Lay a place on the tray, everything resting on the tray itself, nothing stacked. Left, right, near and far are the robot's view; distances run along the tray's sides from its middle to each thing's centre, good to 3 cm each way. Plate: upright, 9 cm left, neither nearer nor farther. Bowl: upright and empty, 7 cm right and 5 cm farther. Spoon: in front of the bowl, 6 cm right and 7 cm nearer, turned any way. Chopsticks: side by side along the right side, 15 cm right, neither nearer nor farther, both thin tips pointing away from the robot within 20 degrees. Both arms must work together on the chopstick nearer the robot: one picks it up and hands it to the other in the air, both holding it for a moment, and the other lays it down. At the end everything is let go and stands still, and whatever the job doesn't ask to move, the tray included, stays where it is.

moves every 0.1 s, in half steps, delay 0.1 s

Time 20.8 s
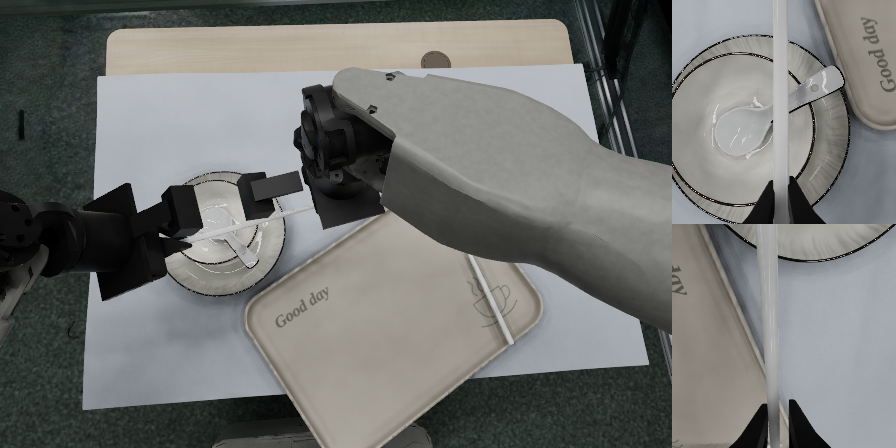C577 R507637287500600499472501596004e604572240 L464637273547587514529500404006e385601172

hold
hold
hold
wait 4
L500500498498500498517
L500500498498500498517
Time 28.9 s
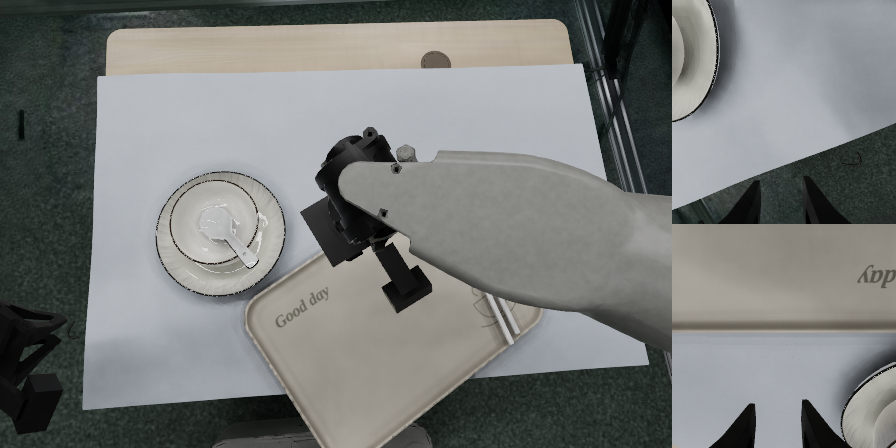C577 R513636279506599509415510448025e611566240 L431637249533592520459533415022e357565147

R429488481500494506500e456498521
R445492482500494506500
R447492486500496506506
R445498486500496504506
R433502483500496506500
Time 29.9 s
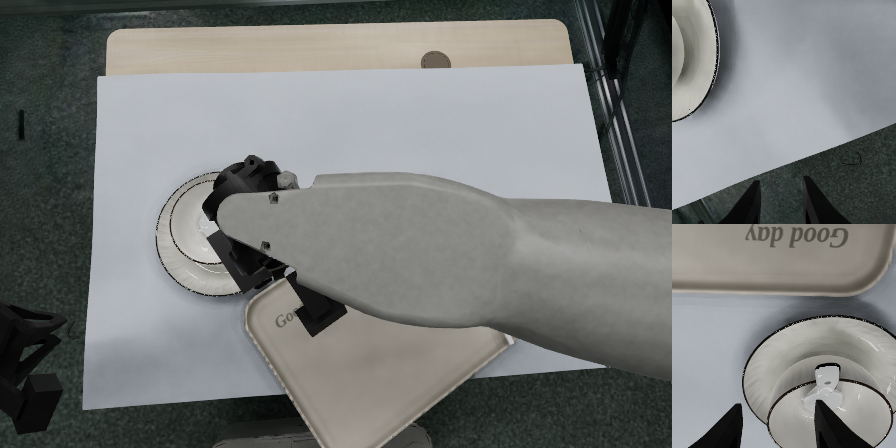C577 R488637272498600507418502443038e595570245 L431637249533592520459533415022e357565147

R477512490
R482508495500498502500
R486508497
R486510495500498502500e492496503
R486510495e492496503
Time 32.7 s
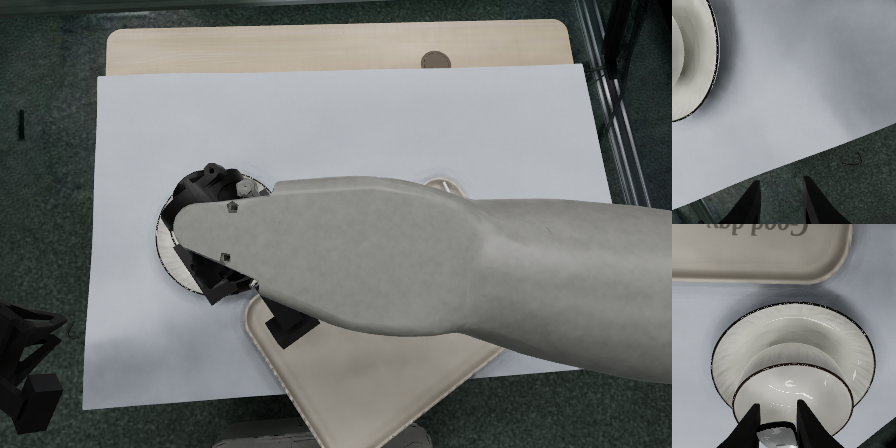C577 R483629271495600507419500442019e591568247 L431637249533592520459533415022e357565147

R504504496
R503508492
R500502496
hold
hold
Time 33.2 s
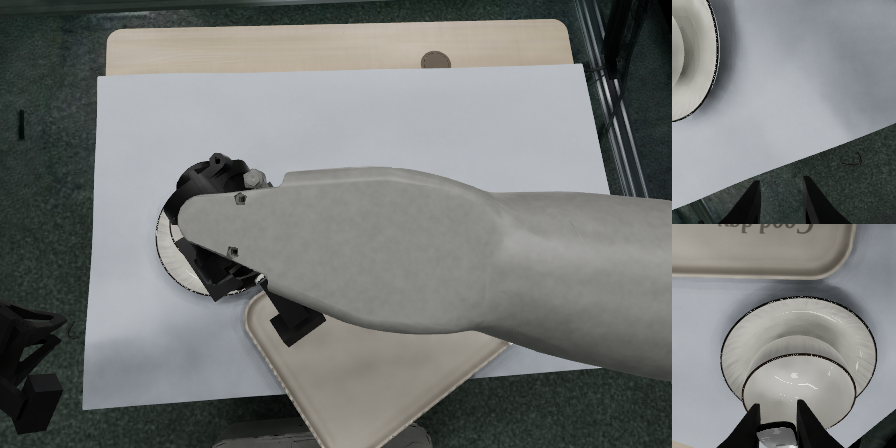C577 R484630271495600507418500442019e595567246 L431637249533592520459533415022e357565147

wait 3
R527502484504510502490
R552502472508520503490
R567504465508522501490
R570508469510524499490
R569508467512526501490
R561510464508522503490e559528460
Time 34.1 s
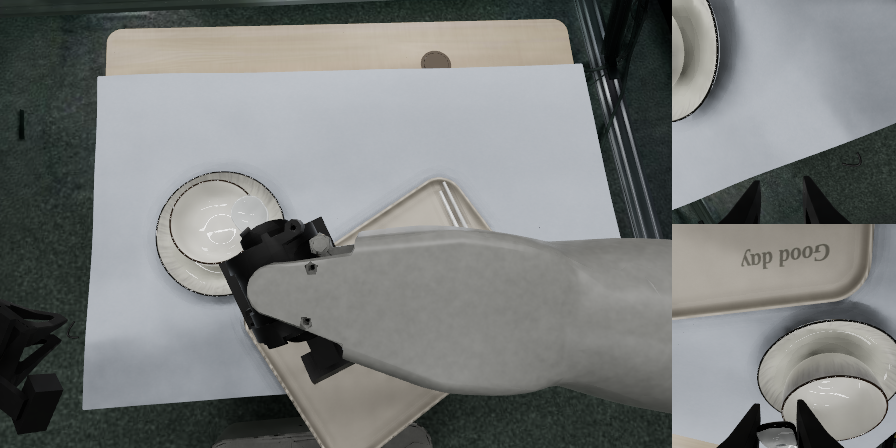C577 R496630263496598518408503460019e606569241 L431637249533592520459533415022e357565147

R563516462508522501490e557530456
R565520461510526501490
R561516464508524501490
R563520466508522501490
R565522467510524501490
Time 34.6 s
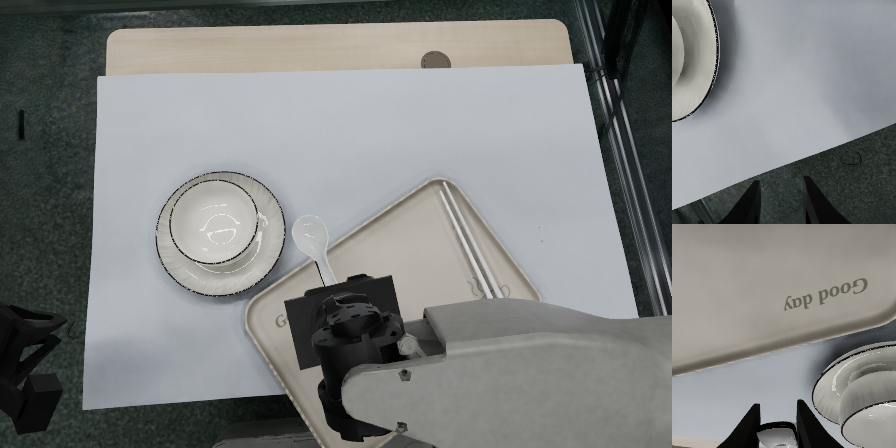C577 R511633256499596527402504480019e619573231 L431637249533592520459533415022e357565147

R563524464508524501490
R561526462508524501490
R563524464510524501490
R561524464508522501490e546522443
R563526464508524501490e545524437
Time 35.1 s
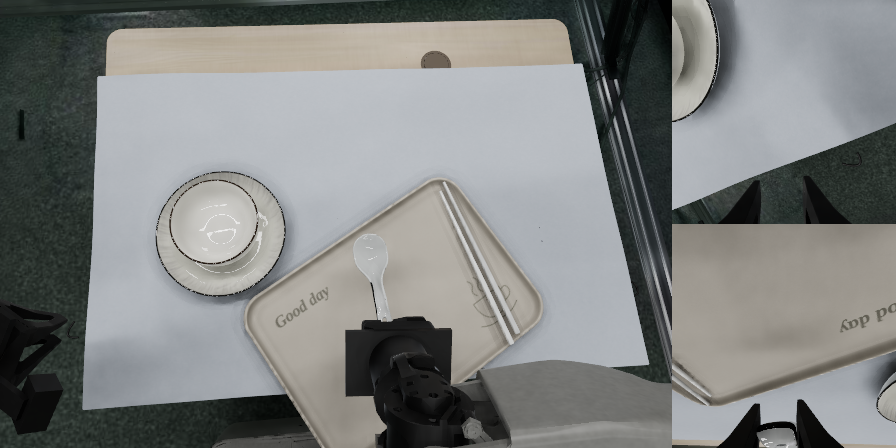C577 R526638248505593535400504502019e630576220 L431637249533592520459533415022e357565147

R563530458508526501490
R561526460508522501490
R561526464510524501490
R563528466512528501490
R550526468508522501490e528518444
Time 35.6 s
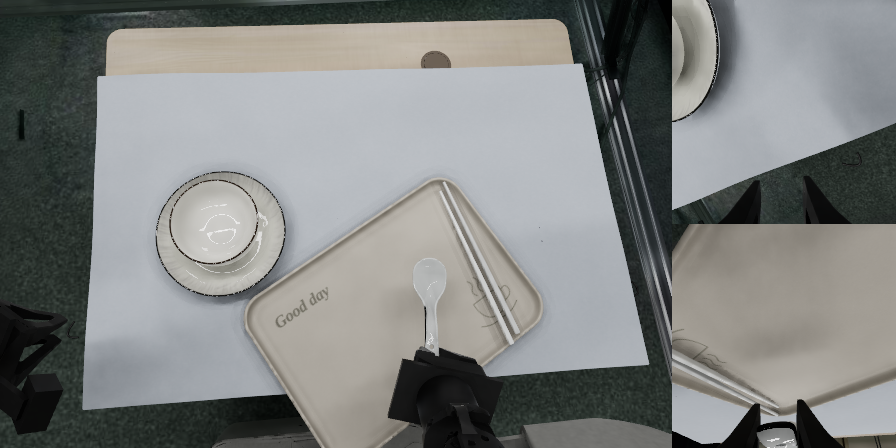C577 R538644241511590542403501523019e639579208 L431637249533592520459533415022e357565147

R538538473502514500490e520522447
R528546478502508500490
R524546480500506500490
R517530489
R510524497
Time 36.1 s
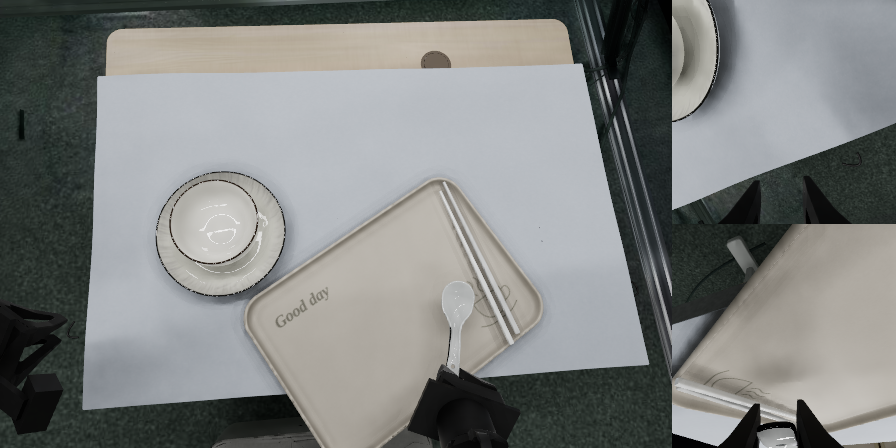C577 R547653235515589543405501533019e643583198 L431637249533592520459533415022e357565147

R504522502e499518480
R504522500e498522478
R503526490
R501522490
R498516500
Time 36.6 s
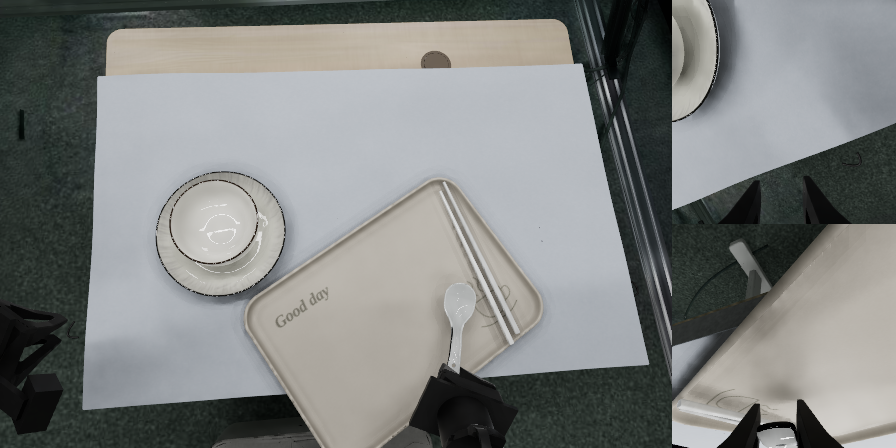C577 R548658235516589543406500534019e643585195 L431637249533592520459533415022e357565147

R498516502
R498516500
R500512498
R498506498500500500514
R498500500502500500513e499508492
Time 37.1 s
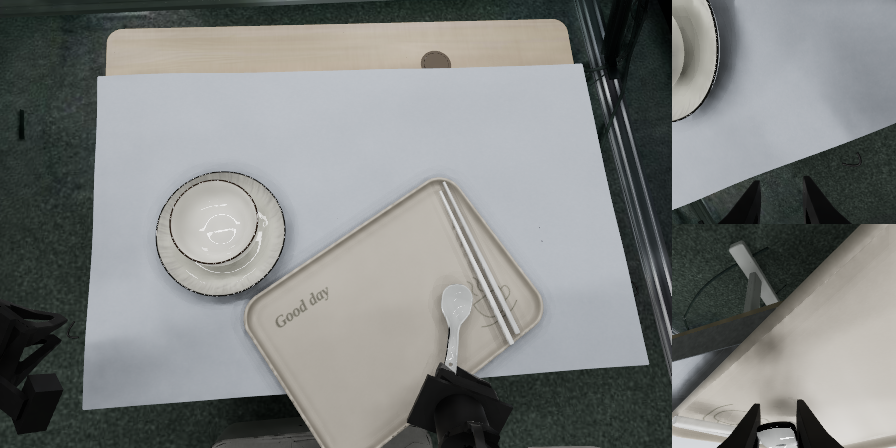C577 R548660236516589543406500534019e643586195 L431637249533592520459533415022e357565147

R498500500500500500511e499508492
R498504494
R498502496
hold
hold
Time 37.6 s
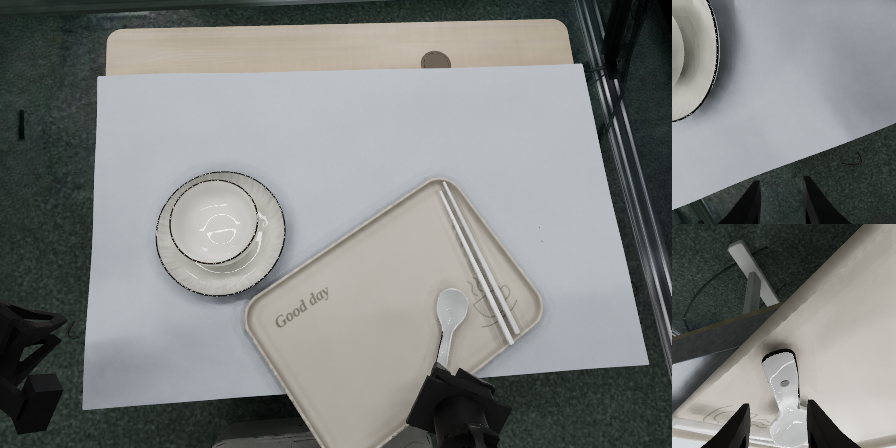C577 R547660235515589544406500534030e643587194 L431637249533592520459533415022e357565147

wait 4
R489458507494500502500
R479412514488500505500
R451394541489500509500
R436406555489500509500
R430450553487498507500
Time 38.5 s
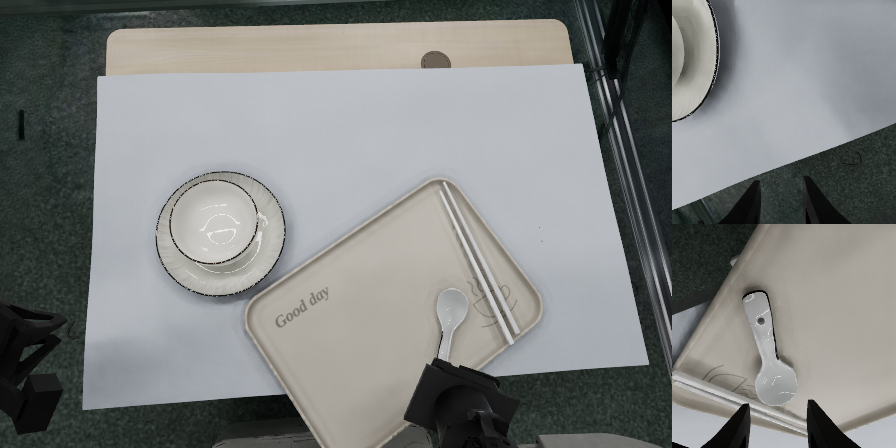C577 R541644240513594533406501535030e639586201 L431637249533592520459533415022e357565147

R428474549492498505500
R437490543492500503500
R458492527e466490548
R458490531496500504500e466482552
R454486547494502502500
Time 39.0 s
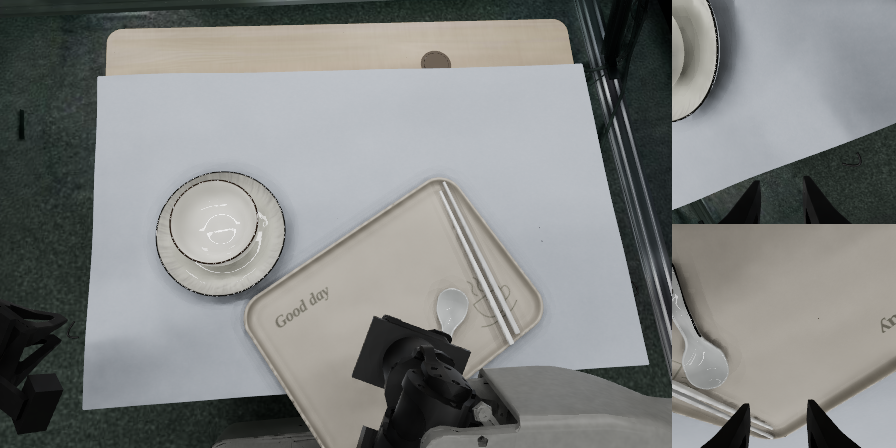C577 R527642247510597524406501533030e627588214 L431637249533592520459533415022e357565147

R436486557496502504500
R451490535
R456494527496498504500e465480546
R451496533490500503500e458472553
R440486558494502504500
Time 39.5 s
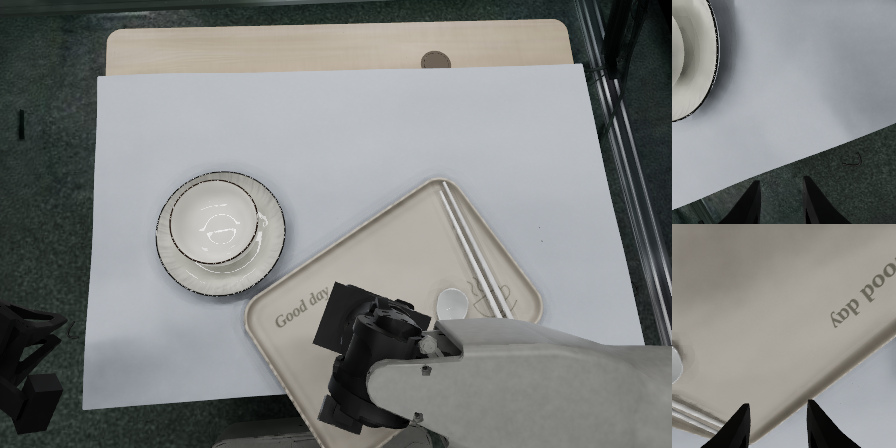C577 R517641254508598518406501534030e619586223 L431637249533592520459533415022e357565147

R450478549
R453488533496498504500
R452500529490500503500e455474543
R439496546492502503500e442468552
R455480543
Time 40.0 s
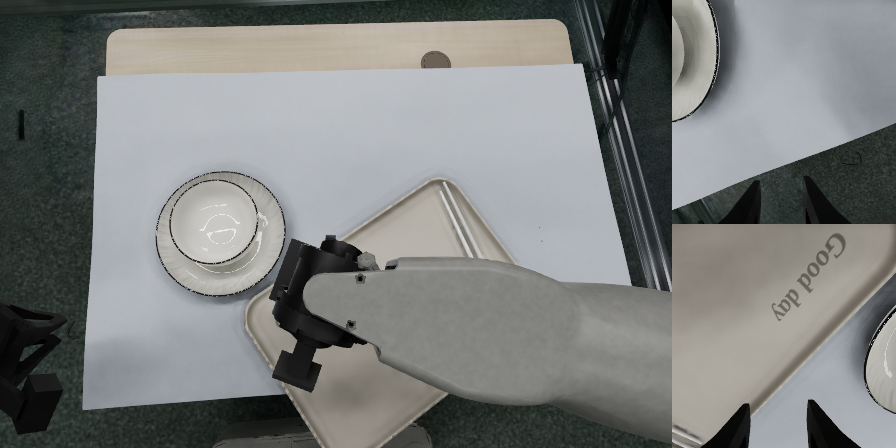C577 R505641263505599511406501535030e607583232 L431637249533592520459533415022e357565147

R453482543498500504500
R449500536492500503500
R445508542492500501500e441478534
R456500527e457468533
R466494530500500502500
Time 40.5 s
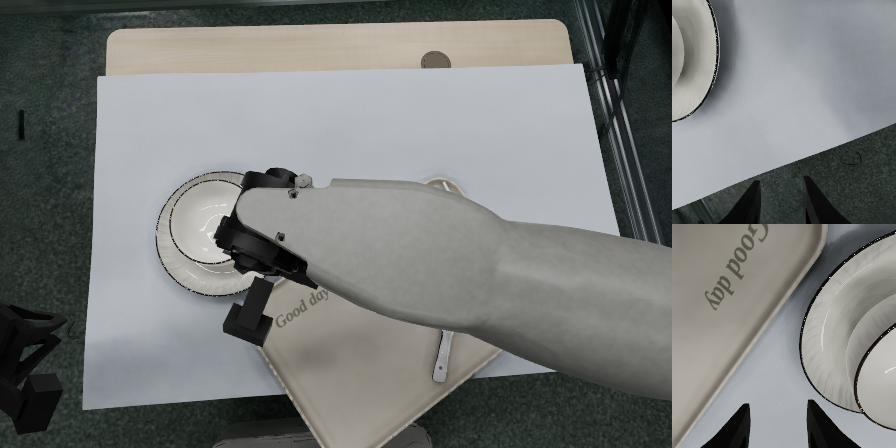C577 R492641272503600505406501535030e595580239 L431637249533592520459533415022e357565147

R470500530498502504500
R476514524496502502500
R479514513e475486514
R479512509496500502500e481482515
R487502515
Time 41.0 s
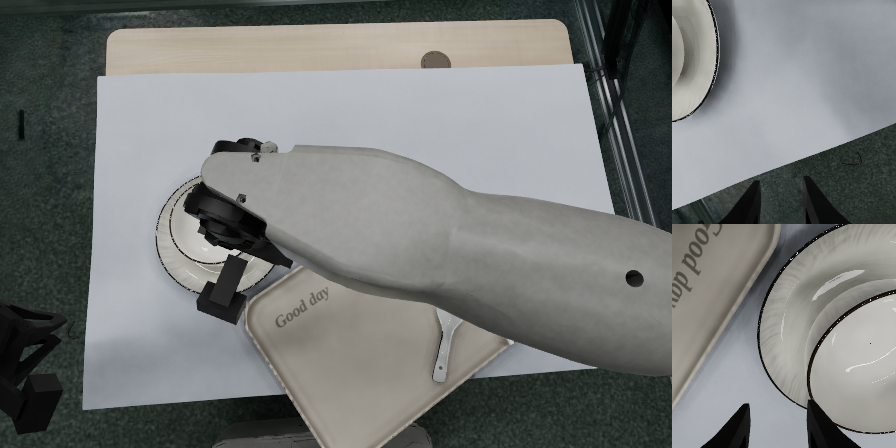C577 R486643276501600501406501535030e588577243 L431637249533592520459533415022e357565147

R486496521
R487500515500500502500
R487504511
R487506509
R492504505
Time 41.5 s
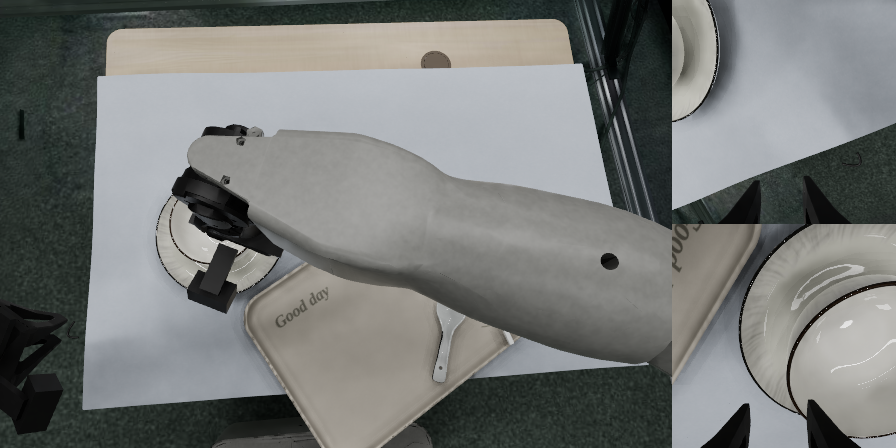C577 R483643279501600500406500535030e585576244 L431637249533592520459533415022e357565147

R496502502e496490506
Re500490506
R502496506
R502496506
R502496506
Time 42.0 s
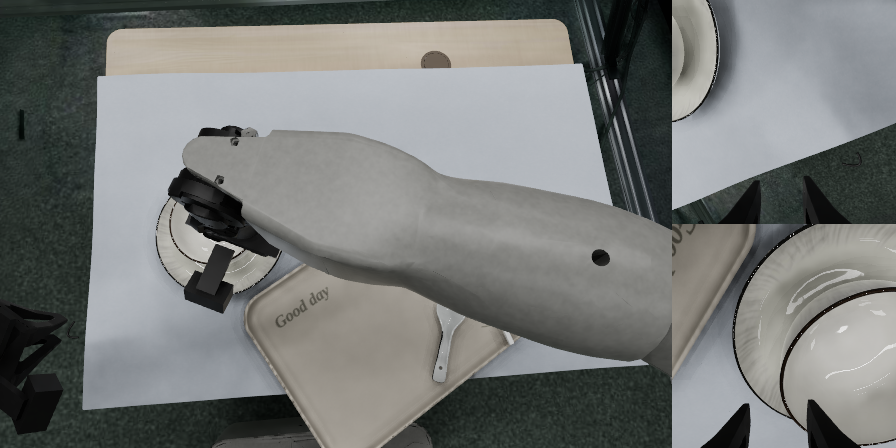C577 R482644279500600500406500535030e584576245 L431637249533592520459533415022e357565147

R502496504
R502496504
R502498504
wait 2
R498526500500500500495
R494552498500500500495
R494560494
R499558488
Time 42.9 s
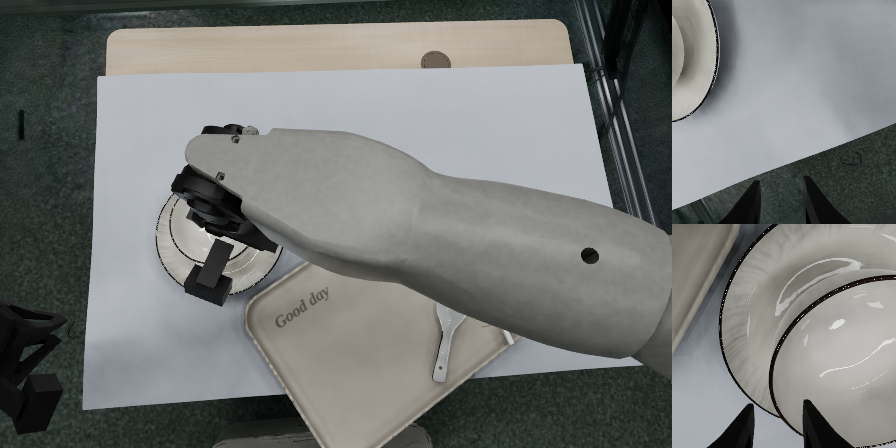C577 R481648280499600501407499536026e583577244 L431637249533592520459533415022e357565147

R498532494498498500474
R500510500500500500474e497516492
R500498502500500500488e498510494
R498502498500500500495
R500502498500500500495
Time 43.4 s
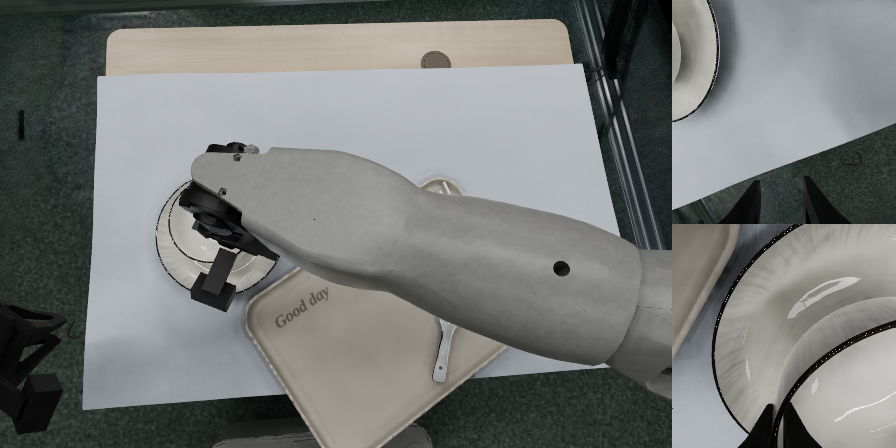C577 R482655279500600500406501535005e582581243 L431637249533592520459533415022e357565147

R498500500500500500495
R498474500
R498446500
R506424502
R512414507
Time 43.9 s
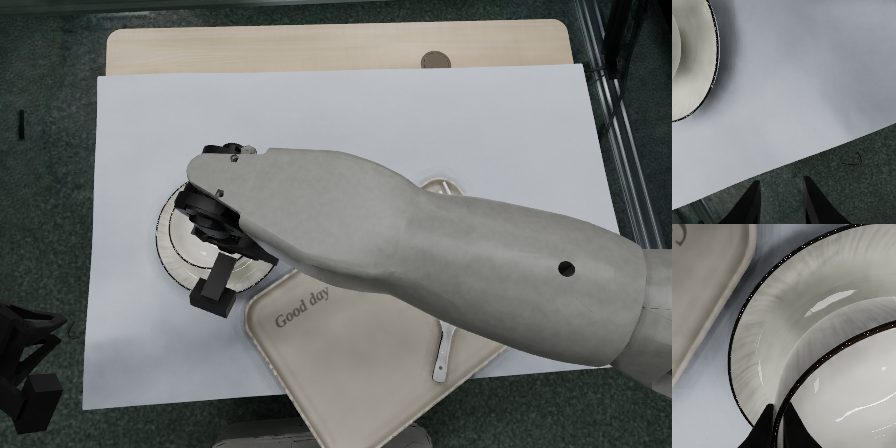C577 R482650277501600498406502534005e582580243 L431637249533592520459533415022e357565147

R513446509
R508480507
hold
hold
hold
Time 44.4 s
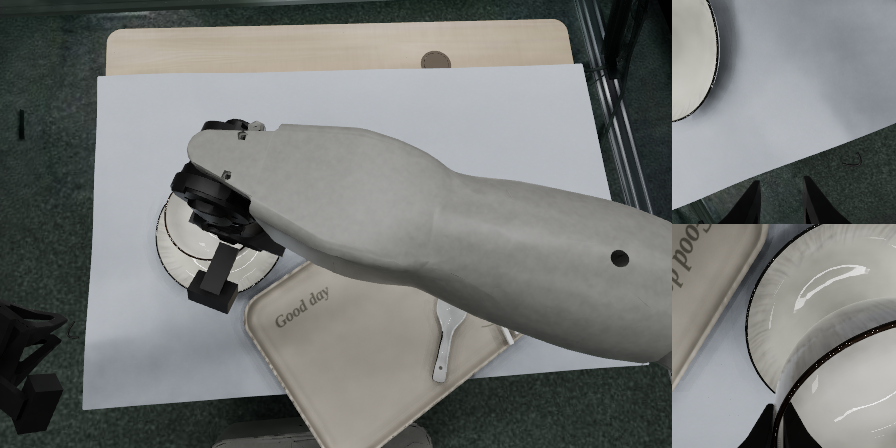C577 R484641278501600499406501535005e586575244 L431637249533592520459533415022e357565147

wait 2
R528498498
R559496494
R585496496
R566500503
R562502499
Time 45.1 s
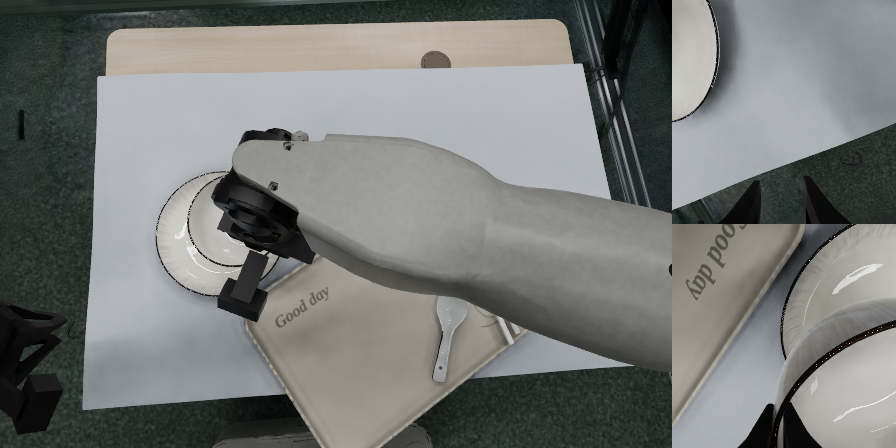C577 R494640277500600500407501535005e595574242 L431637249533592520459533415022e357565147

R561498490e559482486
R573498487e570480481
R564498503
R562500503 L516504505504500500500
R564498497 L533508510510498501500
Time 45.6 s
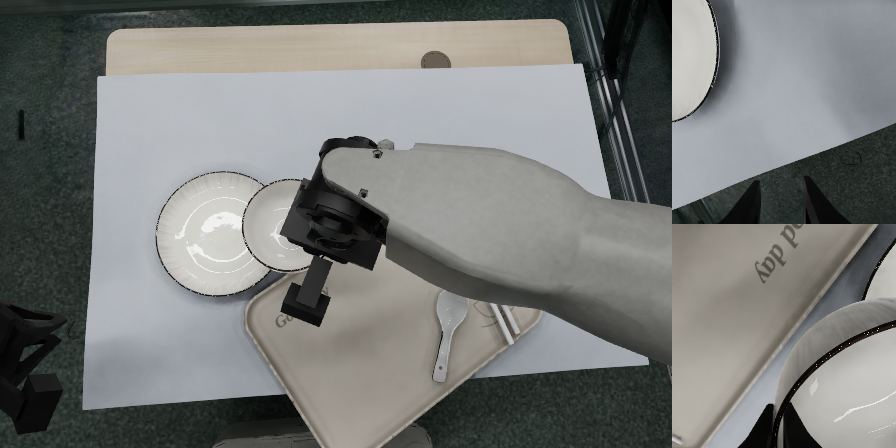C577 R508641275501600499407501536005e609571238 L431637249533592520459533415022e357566147

R573498491 L547508511512498499500
R562502499 L538506505506500498500
R562504499 L532506506508500499500
R565504491 L535506513510498501500
R575504487 L539508513512498501500
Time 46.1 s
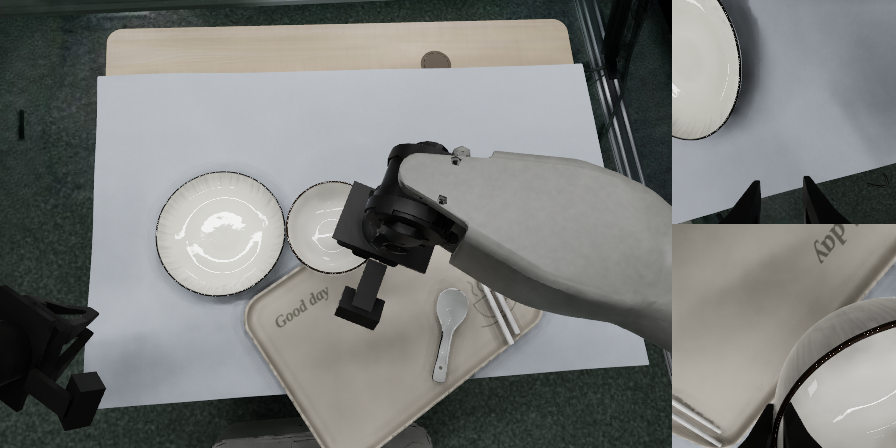C577 R521640274500600499406500535005e620569233 L438639252532591528459540418022e360572148

R565508495 L538506505506500498500
R562506497 L534506506508500499500
R563506493 L533506516512498501500
R575504489e556496452 L539508517512498501500
R565506495e541500461 L536506507506500498500
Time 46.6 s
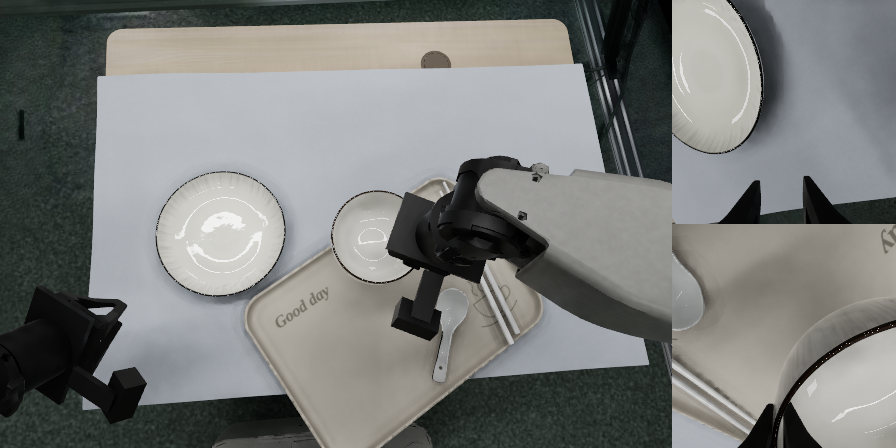C577 R538640272499600500406499535005e632566225 L447643254530588537459547422022e364580149

R553528492 L529514512510500499500
R539538491 L522520522514498501500
R537538491 L521526518512496501500
R534528494 L523520508506498498500
R522526500 L513518509506500500500
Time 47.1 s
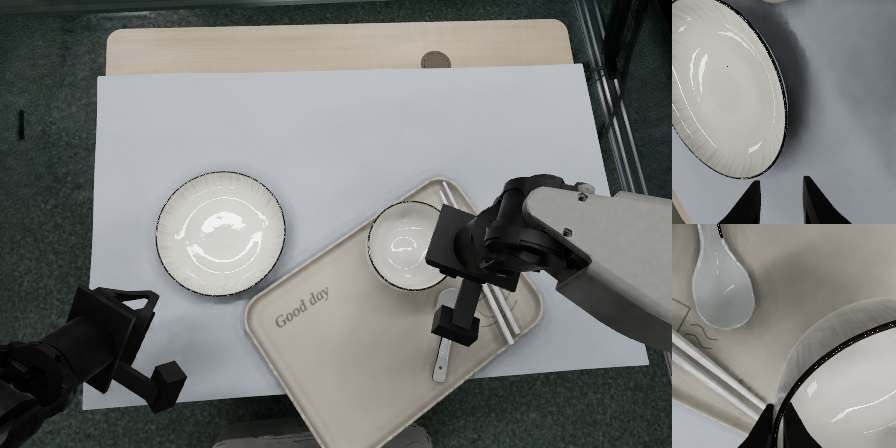C577 R548647270500600499406500535005e638567218 L454647256531584544459554426022e368587150

R510526503 L505520512506498500500
R504526500 L501520512506498500500
R502524496 L504518506
R500520498e496518494 L506516502502500500500
R500518500e497518492 L504512506504500500500
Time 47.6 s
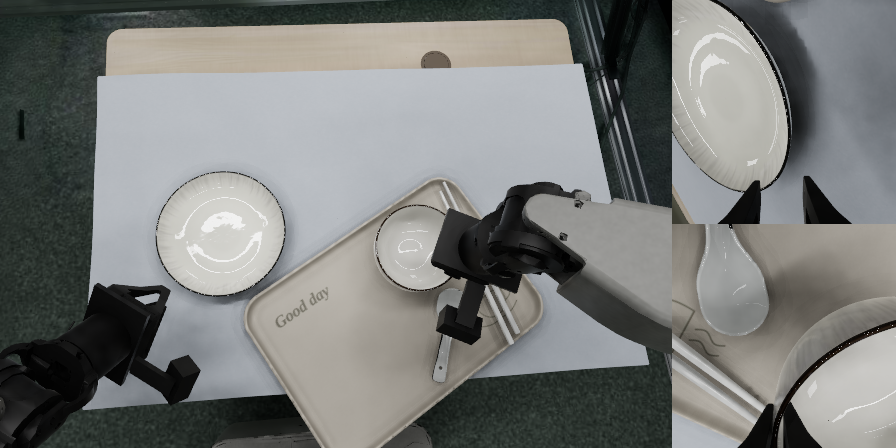C577 R549651271500600500407500536005e639569217 L455651259530582548460557428022e370590149

R502522496 L504512506
R502522494 L504516504504498500500
R502514498 L504510504
R500506502500498500515 L502506500
R500502502500498500515
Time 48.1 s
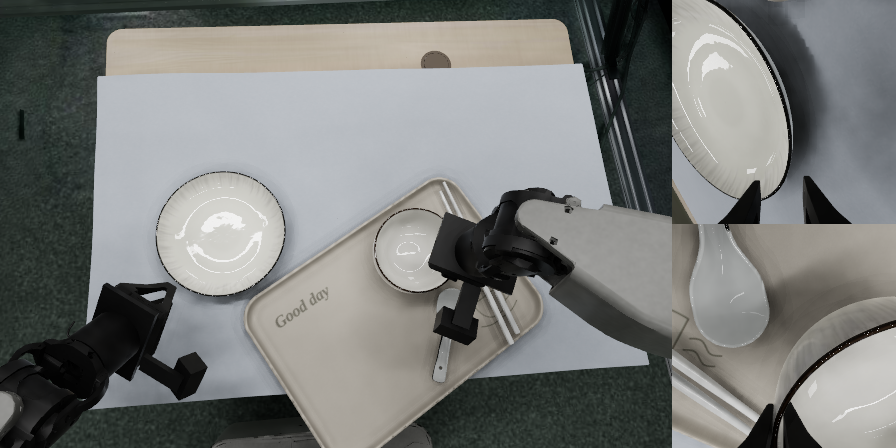C577 R549655270500600499407500536007e638571216 L456653260529581551460559430022e372592149

R500502500500498500512
hold
R502502498
R504502498
R504504500
R504504500
R504502500
R504502500
R504504500
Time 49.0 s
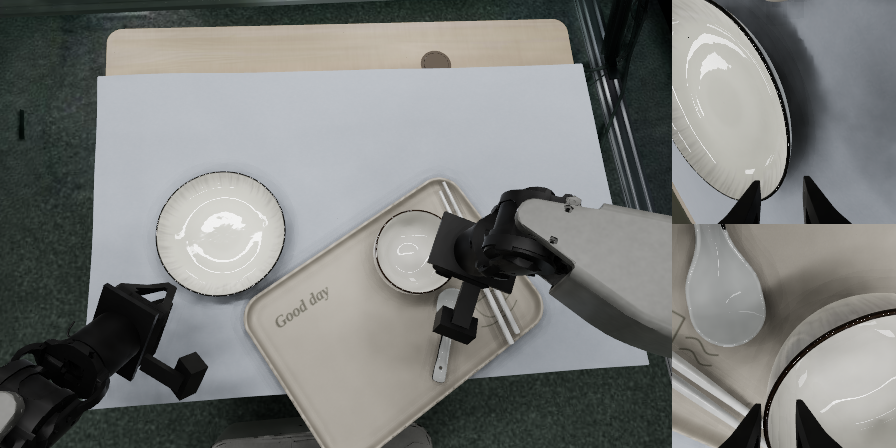C577 R549655271499600499406500535018e638571216 L456653260529581551460558430022e372593149

R502502500
R502502498
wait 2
R502502500
R504502500
R502502500
R504472500 L509524511
R506442500 L518550523
R504450502 L519540515
R505446508 L519522517
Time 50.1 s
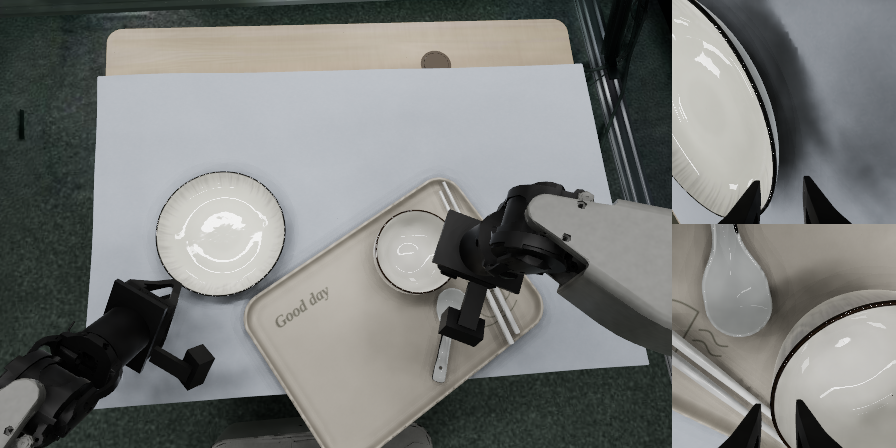C577 R549649271500600499406500535018e639569216 L457660262528582550460557429022e375596150

R508440501 L512518523
R508458497 L505514520
R506450504 L508502507500502500478
R508444501 L506496500500502500478
R506456498 L502496502500502500492
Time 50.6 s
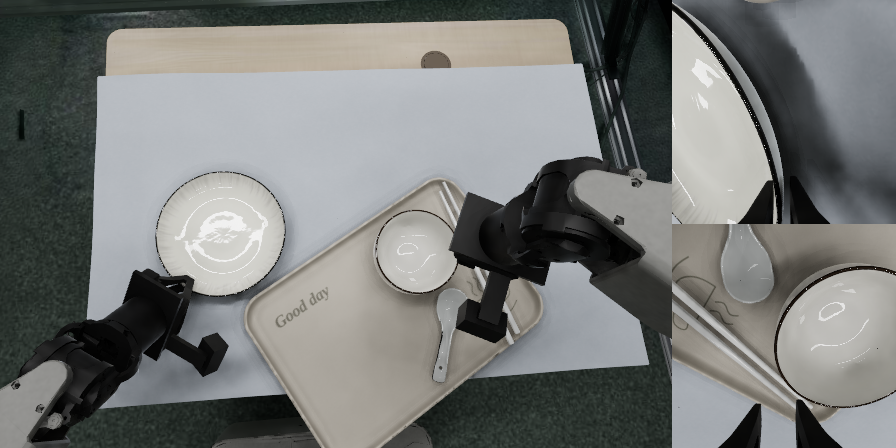C577 R550637271500600499406500535018e641564216 L459663265529581551460558429007e378600152

R504478504502500500540 L500478500500502500495
R502496498500500500540 L500462500500500500495
R502504496498500500540 L500462502500500500495
R502502496498502500538 L503460510
R502504496498500500526 L505458514506500498495
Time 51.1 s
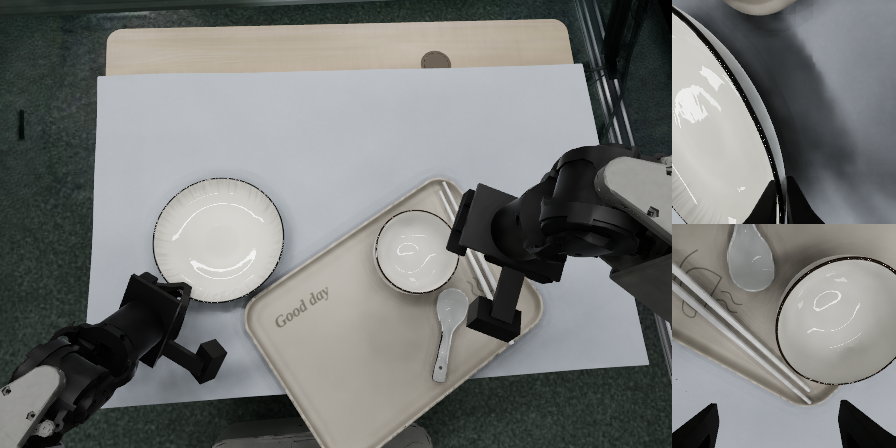C577 R550631272499600501406499535071e643562216 L459661262528584548459555427006e377598152

R502504496500500498511 L507456515506500496495
R502502496 L507462513506502496495
R502502496 L505466512
R502502496 L505468512
R502502496 L505466512
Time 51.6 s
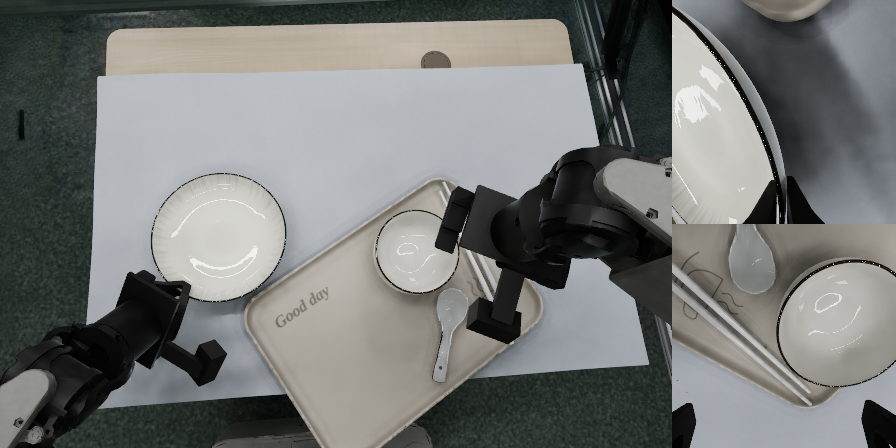C577 R550632272499600500406499535088e643562216 L460656262529583548459556428006e376597153

R502502498 L505466512
R502502498 L503472512
L503478512
L501482512
L501482512
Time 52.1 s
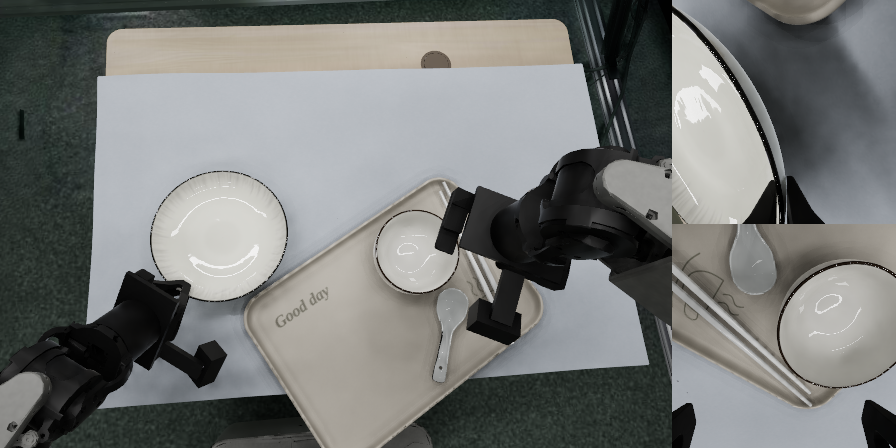C577 R551632272500600500406500535088e643562216 L460654263529583548459556428006e376597153

L501482514
L503482512
L503482514
L501482514
L501482512
L501482512
L503482512
L503482512
L503482512
L501484512
L501490508
L500496502
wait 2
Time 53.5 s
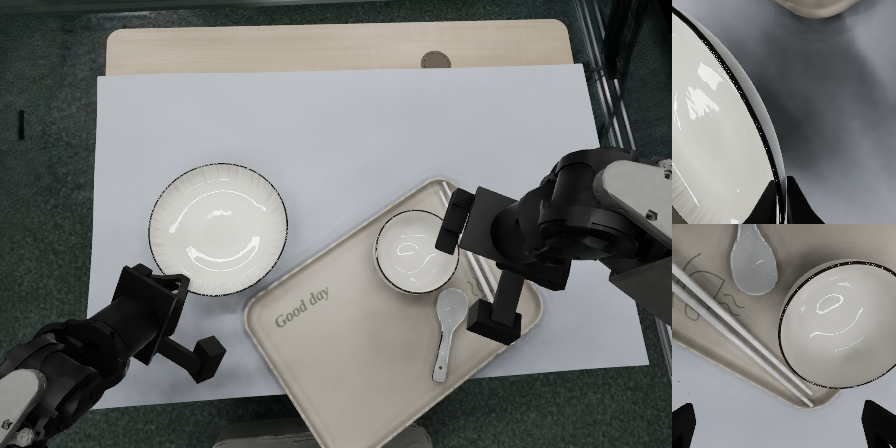C577 R551632272500600500406500535088e643562216 L461652264529582550459558429006e376597154

L524498480
L545498459500504500495
L560500442500508500495
L543504459
L539504463
L543500461500504500495
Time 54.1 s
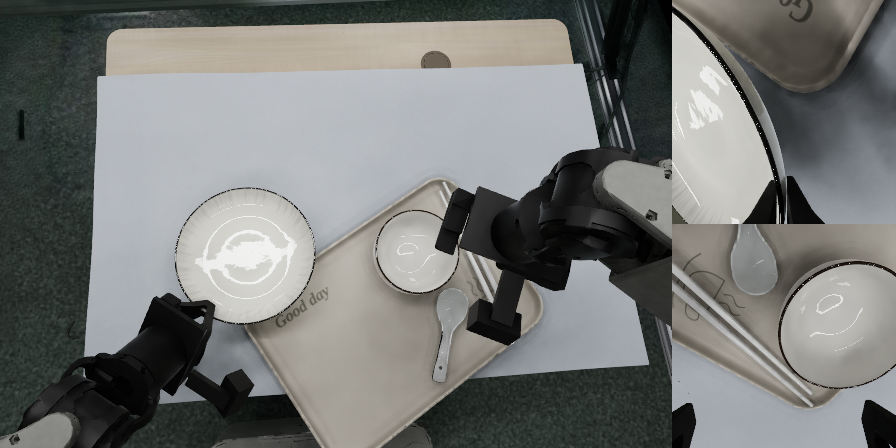C577 R551632272500600500406500535088e643562216 L470652255530582549457557430006e377598151

L558498450500506498495
L543502459
L539502463500504500495
L543500459502504500495
L558498448500506500495
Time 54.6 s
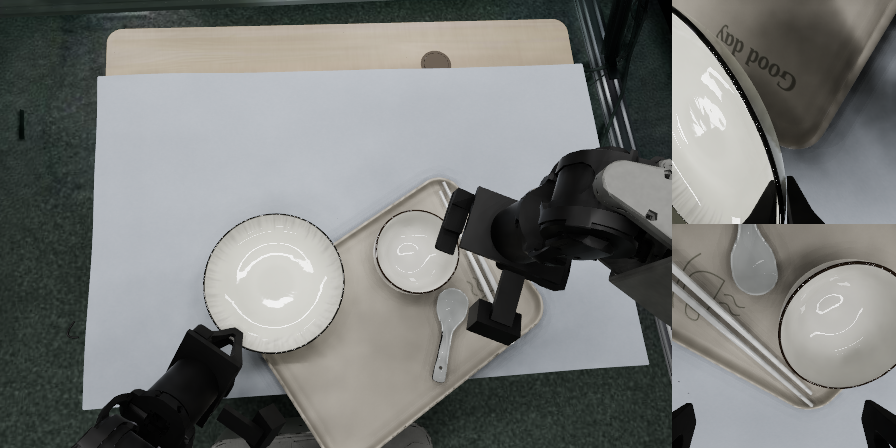C577 R551632272500600500406500535088e643562216 L480651246532581549455558433006e379601150

L545500459
L543500461500504498495
L545496461502504498495
L558498448500506498495
L545500459
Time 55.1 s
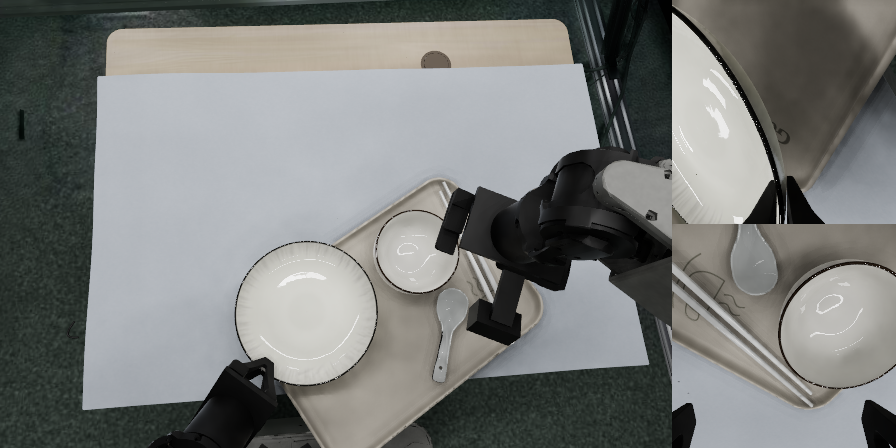C577 R551632272500600500406500535088e643562216 L490650237534581548453559434006e382604148

L539510465500504498495
L532520468
L537522467500504500495
L536516471
L519520483e517516483
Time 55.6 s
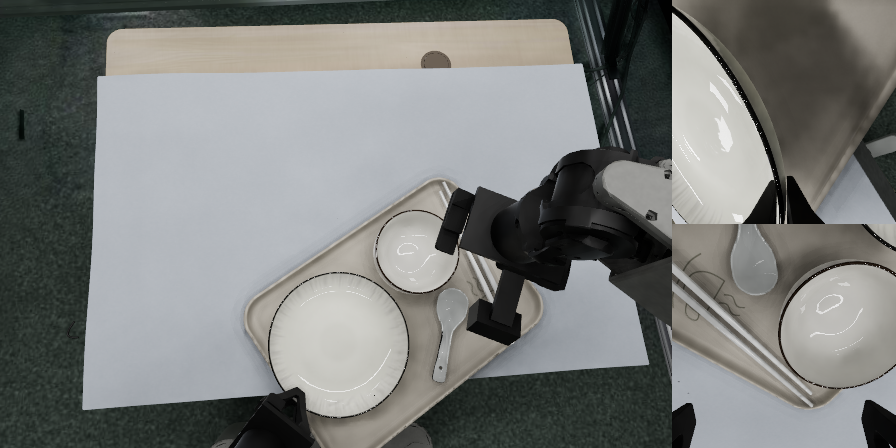C577 R551632272500600500406500535088e643562216 L500654227536581546451558435006e387609146

L506522496
L504526496
L507522490
L507518492
L506516496
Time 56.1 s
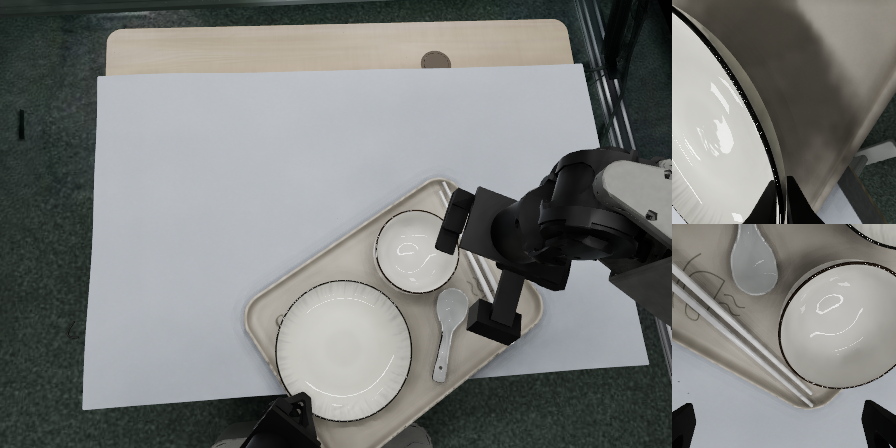C577 R551632272500600500406500535088e643562216 L500659227536581546451559435006e389610144

L506516494
L509516493
L508510495
L506506494500502500514
L504502496502502500513
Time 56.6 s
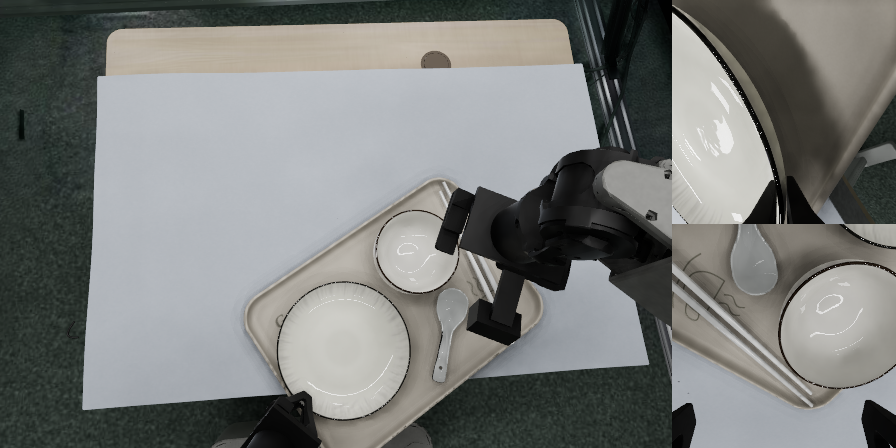C577 R551632272500600500406500535088e643562216 L500661227536581546451559436007e389611143

L504502494500502500510
L503506492
L503508490
L503508490
L503508492
L503508492
L503508490
L501508490
L501508492
L503508490
L501508492
L501508492
L501508490
L501508492
L501508490
L503508492
L501508492
L501508490
L501508490
L501508492
L501508492
L501508492
L501508492
L501508492
L501506492
L500504494
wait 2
L493482489
L484462479
L485434481502500500535
